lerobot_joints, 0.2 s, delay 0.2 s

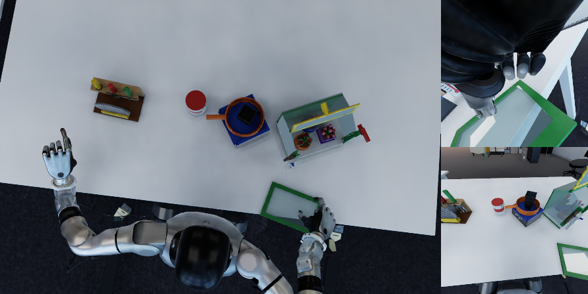R joints 91 -69 -45 -43 29 16 -16, 163 -285 38, 34 47 -81, -78 63 4, 50, tips -16 -65 136, -16 -129 133, 0 -81 80, 14 -82 76, 29 -85 72. L joints 33 70 -2 28 21 -9 78, 217 448 138, 93 27 -26, 28 -5 96, 53, tips -11 59 137, -13 126 133, -1 80 80, 14 84 74, 31 84 74. Camera 85 -33 1461, 14 3 -99, 20 -98 0
{"right_j1.pos": 91.3, "right_j2.pos": -68.9, "right_j3.pos": -45.3, "right_j4.pos": -42.6, "right_j5.pos": 28.8, "right_j6.pos": 15.7, "right_j7.pos": -16.3, "right_grip.pos": 54, "right_thumb_x.pos": -15.5, "right_thumb_y.pos": -64.9, "right_thumb_z.pos": 136.2, "right_index_x.pos": -15.6, "right_index_y.pos": -129.2, "right_index_z.pos": 132.6, "right_middle_x.pos": -0.1, "right_middle_y.pos": -80.9, "right_middle_z.pos": 80.2, "right_ring_x.pos": 14.2, "right_ring_y.pos": -82.1, "right_ring_z.pos": 75.8, "right_little_x.pos": 29.0, "right_little_y.pos": -84.7, "right_little_z.pos": 72.4, "left_j1.pos": 32.6, "left_j2.pos": 70.2, "left_j3.pos": -2.0, "left_j4.pos": 28.2, "left_j5.pos": 21.0, "left_j6.pos": -9.3, "left_j7.pos": 78.0, "left_grip.pos": 60, "left_thumb_x.pos": -11.0, "left_thumb_y.pos": 59.4, "left_thumb_z.pos": 136.9, "left_index_x.pos": -12.9, "left_index_y.pos": 125.5, "left_index_z.pos": 133.3, "left_middle_x.pos": -0.5, "left_middle_y.pos": 80.4, "left_middle_z.pos": 79.5, "left_ring_x.pos": 14.3, "left_ring_y.pos": 83.6, "left_ring_z.pos": 74.0, "left_little_x.pos": 30.7, "left_little_y.pos": 84.2, "left_little_z.pos": 74.4}

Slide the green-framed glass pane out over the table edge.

{"right_j1.pos": 92.1, "right_j2.pos": -68.9, "right_j3.pos": -45.6, "right_j4.pos": -42.7, "right_j5.pos": 29.1, "right_j6.pos": 16.1, "right_j7.pos": -16.3, "right_grip.pos": 53, "right_thumb_x.pos": -15.5, "right_thumb_y.pos": -65.0, "right_thumb_z.pos": 136.2, "right_index_x.pos": -15.7, "right_index_y.pos": -129.4, "right_index_z.pos": 132.6, "right_middle_x.pos": -0.1, "right_middle_y.pos": -80.9, "right_middle_z.pos": 80.2, "right_ring_x.pos": 14.2, "right_ring_y.pos": -82.1, "right_ring_z.pos": 75.8, "right_little_x.pos": 29.0, "right_little_y.pos": -84.7, "right_little_z.pos": 72.4, "left_j1.pos": 32.6, "left_j2.pos": 70.2, "left_j3.pos": -2.0, "left_j4.pos": 28.2, "left_j5.pos": 21.0, "left_j6.pos": -9.3, "left_j7.pos": 78.0, "left_grip.pos": 59, "left_thumb_x.pos": -10.9, "left_thumb_y.pos": 60.0, "left_thumb_z.pos": 136.8, "left_index_x.pos": -12.8, "left_index_y.pos": 125.5, "left_index_z.pos": 133.3, "left_middle_x.pos": -0.5, "left_middle_y.pos": 80.4, "left_middle_z.pos": 79.5, "left_ring_x.pos": 14.3, "left_ring_y.pos": 83.6, "left_ring_z.pos": 74.1, "left_little_x.pos": 30.7, "left_little_y.pos": 84.2, "left_little_z.pos": 74.4}
